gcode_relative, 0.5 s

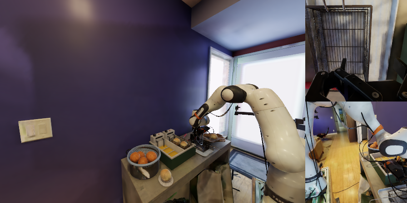R 525 -300 85, 2 -7 -100, 20 98 -6, 87. Camera 135 714 637, 70 -70 -12, -71 -71 -1

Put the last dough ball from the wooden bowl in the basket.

G91 G1 X-20.6 Y-98.7 Z38.0 A-0.8 B1.7 C1.4 S87.8
